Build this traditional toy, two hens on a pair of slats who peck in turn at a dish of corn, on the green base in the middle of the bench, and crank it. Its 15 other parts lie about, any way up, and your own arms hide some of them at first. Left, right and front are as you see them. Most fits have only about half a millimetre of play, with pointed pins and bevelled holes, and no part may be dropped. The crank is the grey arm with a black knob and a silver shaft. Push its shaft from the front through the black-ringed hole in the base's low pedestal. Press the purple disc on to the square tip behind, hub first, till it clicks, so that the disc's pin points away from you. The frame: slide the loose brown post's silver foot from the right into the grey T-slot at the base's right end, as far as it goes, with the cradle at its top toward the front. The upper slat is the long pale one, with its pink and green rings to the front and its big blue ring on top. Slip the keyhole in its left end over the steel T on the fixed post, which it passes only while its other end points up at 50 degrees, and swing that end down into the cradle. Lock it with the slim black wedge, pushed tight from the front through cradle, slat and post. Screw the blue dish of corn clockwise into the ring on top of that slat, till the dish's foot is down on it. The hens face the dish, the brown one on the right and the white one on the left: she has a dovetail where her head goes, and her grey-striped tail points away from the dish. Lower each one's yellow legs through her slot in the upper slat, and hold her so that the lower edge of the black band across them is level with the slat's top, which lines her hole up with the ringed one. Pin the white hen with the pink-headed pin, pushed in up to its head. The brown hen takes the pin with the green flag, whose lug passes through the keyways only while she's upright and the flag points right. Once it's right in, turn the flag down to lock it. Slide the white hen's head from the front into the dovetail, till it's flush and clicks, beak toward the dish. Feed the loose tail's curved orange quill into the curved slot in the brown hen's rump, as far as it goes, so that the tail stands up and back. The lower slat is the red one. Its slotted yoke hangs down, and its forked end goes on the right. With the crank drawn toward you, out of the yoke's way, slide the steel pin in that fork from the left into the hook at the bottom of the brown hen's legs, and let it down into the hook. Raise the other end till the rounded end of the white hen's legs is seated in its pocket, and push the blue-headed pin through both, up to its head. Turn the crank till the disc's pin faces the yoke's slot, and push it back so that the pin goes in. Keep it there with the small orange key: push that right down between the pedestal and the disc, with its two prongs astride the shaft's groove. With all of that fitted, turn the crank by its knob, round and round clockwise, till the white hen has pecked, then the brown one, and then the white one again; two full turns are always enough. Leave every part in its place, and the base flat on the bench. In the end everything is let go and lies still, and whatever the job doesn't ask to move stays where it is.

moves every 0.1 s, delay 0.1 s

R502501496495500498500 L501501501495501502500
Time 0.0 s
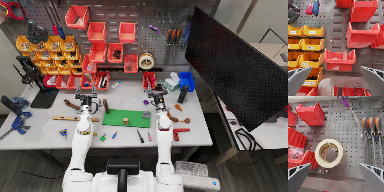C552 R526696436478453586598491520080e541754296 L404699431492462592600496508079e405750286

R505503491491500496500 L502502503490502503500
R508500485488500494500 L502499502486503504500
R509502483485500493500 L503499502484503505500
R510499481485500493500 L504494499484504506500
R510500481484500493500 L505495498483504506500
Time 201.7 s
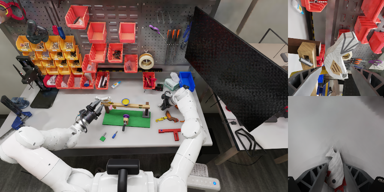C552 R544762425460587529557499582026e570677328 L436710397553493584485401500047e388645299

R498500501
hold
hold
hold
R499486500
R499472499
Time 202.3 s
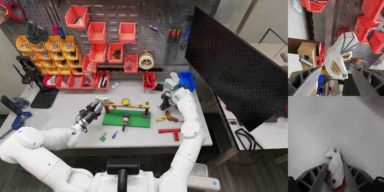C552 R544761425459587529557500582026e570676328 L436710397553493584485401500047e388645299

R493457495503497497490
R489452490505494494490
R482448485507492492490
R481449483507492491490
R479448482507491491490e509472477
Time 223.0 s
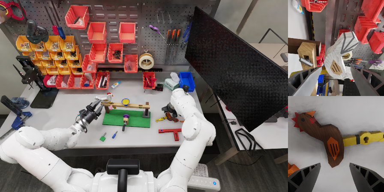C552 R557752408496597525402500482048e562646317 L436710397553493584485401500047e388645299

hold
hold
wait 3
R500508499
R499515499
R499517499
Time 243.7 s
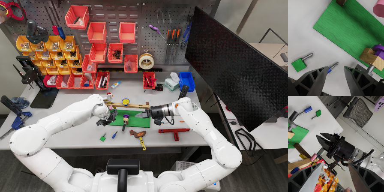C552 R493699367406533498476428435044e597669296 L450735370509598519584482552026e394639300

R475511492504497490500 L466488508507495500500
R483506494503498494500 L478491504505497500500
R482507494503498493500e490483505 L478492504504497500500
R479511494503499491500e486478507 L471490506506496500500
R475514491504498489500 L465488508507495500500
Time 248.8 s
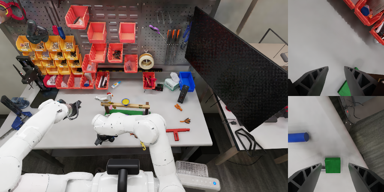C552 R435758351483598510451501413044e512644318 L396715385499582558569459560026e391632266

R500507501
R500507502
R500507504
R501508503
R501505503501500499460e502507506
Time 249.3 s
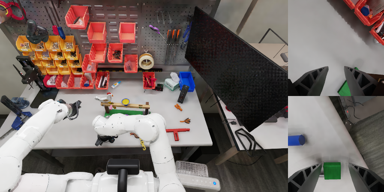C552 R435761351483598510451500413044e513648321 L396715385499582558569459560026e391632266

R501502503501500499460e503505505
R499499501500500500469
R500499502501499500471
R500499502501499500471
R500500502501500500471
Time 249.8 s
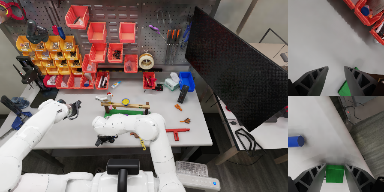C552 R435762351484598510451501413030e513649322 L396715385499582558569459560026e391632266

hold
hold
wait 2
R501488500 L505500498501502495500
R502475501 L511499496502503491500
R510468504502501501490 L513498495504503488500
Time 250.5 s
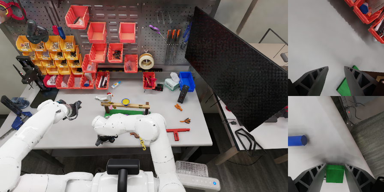C552 R436760351484598511451502413030e514647321 L398715384503581558568455558026e390633265

R518469505504501502490 L515497495504503487500e493508487
R519474504504501501490 L513498495503503488500e496505490
R521477505504501501490 L511498495502502489500
R526478505505501501490 L513499494503503488500
R528477507506502501490 L514498494503503488500
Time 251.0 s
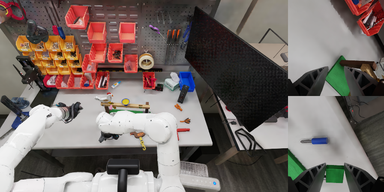C552 R445746353482597517449506414030e525638316 L405714382523575562559439552026e386637260

R528477508506501501490 L513498494503503488500
R529477508506501501490 L514497495503503488500
R529477509506502501490 L514499494503503488500e494509494
R529477508506502501490 L514498494503503488500e494509494
R529477509507501501490 L513499494503503488500
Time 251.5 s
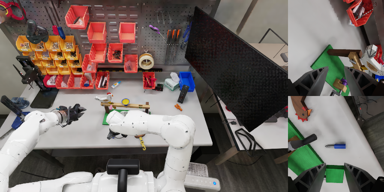C552 R459735357481595526446512417030e540632309 L412713379542564564547424546026e381644256

R529477509507501501490 L513499495503503488500
R529477508506501501490 L514499494503503488500
R529477508506502501490 L514498494503503488500
R526480507506502501490e524496478 L513498494503503489500
R518487505504501500490 L508499496502502493500
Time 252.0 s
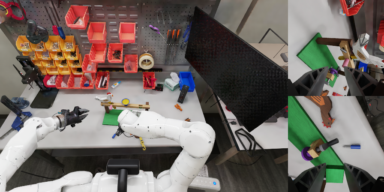C552 R473724360479591536444519420030e555629300 L418712377557550565532414539026e377650254

R514489504503500500490 L508500497501502494500
R515489504503500500490 L508499497501502494500
R514489505503501501490e510497485 L507500498501502495500
R511491504e505496485 L505499498502501496500
R510492504503501500490 L504499499501501496500
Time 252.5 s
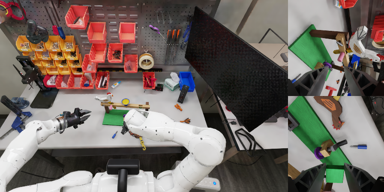C552 R479719362478589540442522421030e561628294 L421711375564543564523410536026e375653253

R509493503 L505500498501501497500
R507494503 L504499499501501497500
R507494503502500500490 L504499498e495510498
R507494503e500496488 L504499499501501498500e495511498
R507495503e498494487 L504498500501501497500
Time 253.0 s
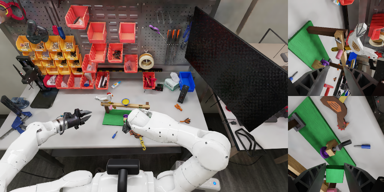C552 R483716363478588543442523422030e564628290 L423711374567539564520408535026e374655253

R505497503 L503500499486493485500
R502498502 L501500500472484472500
R500499502 L500503499466482469500
L501505498464483469500
Re493494492 L502504498463483468500
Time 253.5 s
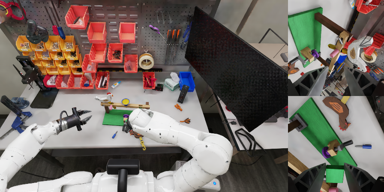C552 R484715363478588543442524422030e563627287 L423710375568535564476428565026e376650256

Re492494491 L502503499463482467500
R503498502 L502502498464481467500e500500500
L502501498466482468500e499502497
L504499498467483468500
Re492495492 L503500498467483468500
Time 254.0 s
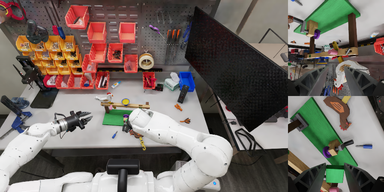C552 R484715363478587544442524422030e562626285 L423711375567537564429507570026e379646258

Re491494491 L503500498467483468500
L503501498466483468500
L503501498466483469500
L503501498467483469500
L503500498467483469500
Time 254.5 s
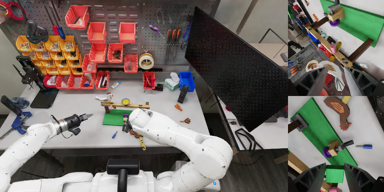C552 R484715363479587544442524422030e560624284 L423711375568536564441579518026e380644259

Re492495493 L503502498466483469500
Re493496494 L503502499480490482500
L503503498495498496500
L503501498
L502499499
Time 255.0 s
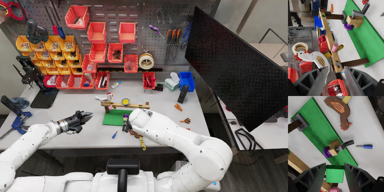C552 R484715363479587544442525423030e558623282 L423711374567537564470593478026e384638263

L502499499
L502499500
hold
hold
L501499500485493486500
L501499500471485473500
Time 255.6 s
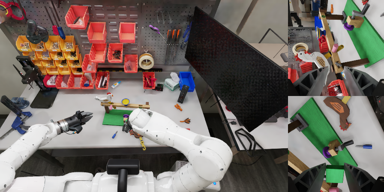C552 R484715363479587544442524422030e558623282 L424711374568536564475593474026e385637264

L498504500466482470500
L499507498465482470500
L499510497464483470500
L502502497462481465500
L504498497457478458500
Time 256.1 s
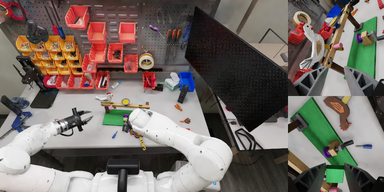C552 R484715363479587544442524422030e558623282 L422712375566538565528567432026e395629273

L505497496452476453500e481512481
L510492495449474446500e476516476
L517483494451474442500e478516478
L518480495455476445500e485512485
L512484497460478453500
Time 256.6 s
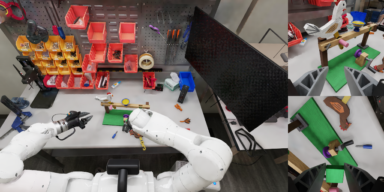C552 R484715363479587544442524422030e558623282 L422714374565540564574483435026e391632269

L504492500465481463500
L501498501467482468500
L512501497481492479500e492507500
L524503493496502488500e485514498
L534502490501506488500
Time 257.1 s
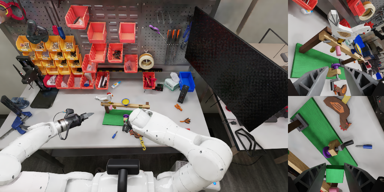C552 R484715363479587544442524422030e558623282 L426712373570535562557420480026e388635268

L536502489501507488500
L531503490500506490500
L530503491500505489500
L534503490501506488500
L532503489500506489500e480527506
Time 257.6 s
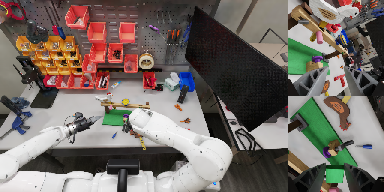C552 R484715363479587544442524422030e558623282 L442713369581519555538411474026e380644270

L532502489500506489500e480530505
L534502490501506488500
L531503490501505489500
L529503490500505489500
L529503491500506489500
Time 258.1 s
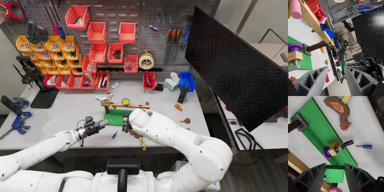C552 R484715363479587544442524422030e558623282 L458714363588502547518406470026e371660274

L526502492500505490500
L517501496500503493500
L514500499500501496500
L512500502501501498500
L512498501e496533492
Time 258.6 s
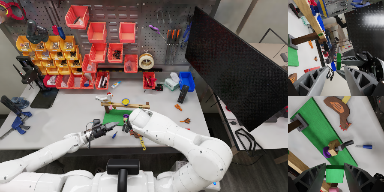C552 R484715363479587544442524422030e558623282 L469715360591491541505405469026e365678275

L508498503500500498500
L507497502
L507498501500500498500
L508497501e501530493
L507497501501501498500e502530494
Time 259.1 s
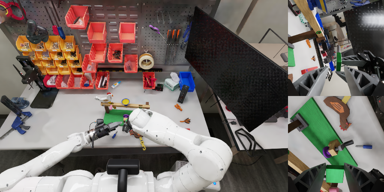C552 R484715363479587544442524422030e558623282 L474715361591489540502405469026e364691271

L504497501
L501500502
hold
hold
hold
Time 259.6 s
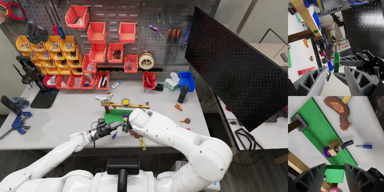C552 R484715363479587544442524422030e558623282 L475714361591487539501405468026e365700270

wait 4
L506498503500502502500
L512497506501504504500
L509493506502503502500
L507494506
L508497505
L509497503
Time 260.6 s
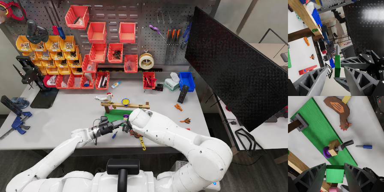C552 R484715363479587544442524422030e558623282 L479714364593491536503405468026e367709271

L506498502
L506498501
L506498502
L507498502
L507498502
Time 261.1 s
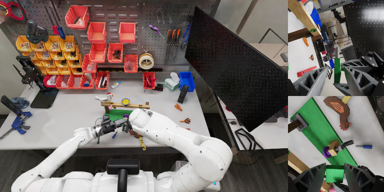C552 R484715363479587544442524422030e558623282 L483713365593491536503405468026e369714273

L505499501500500500475
L502499500501500500475
L500499499501500500488
L500499499500500500491
L500499499500500500491
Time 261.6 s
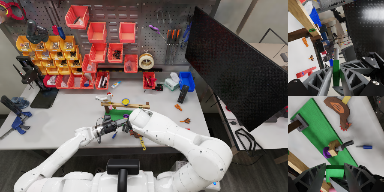C552 R484715363479587544442524422030e558623282 L484713365593491536503406467010e370715274

L500499500500500500491
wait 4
R499500500501500500514
R499500500501500500512
R500501500500500500510
R501502499
hold
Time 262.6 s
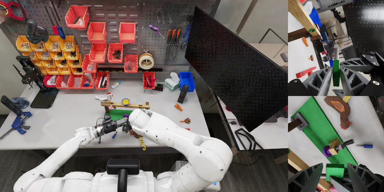C552 R484715363478587544442525423040e558623281 L484713365593491536503406467010e370715274

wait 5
R503489494
R506477488
R506476488499503502508
R506483491498506503508
R509502496495511504505e491495485
R510515501493514506500e485494492
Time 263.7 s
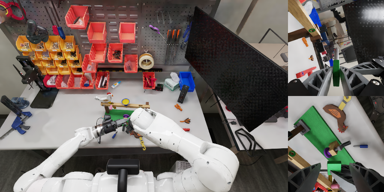C552 R488709358480589542437521425047e560623275 L484713365593491536503406467010e370715274

R514523502492516505500
R515524501492517504500
R516524498491516503500
R517524497491516502500
R518524496491516501500
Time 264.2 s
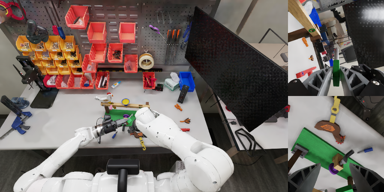C552 R494720358483593533417505445047e552620275 L484713365593491536503406467010e370715274

R519524495490516500500
R519523494490516500500
R519522493490516500500
R518521492489516500500
R517520491489516500500
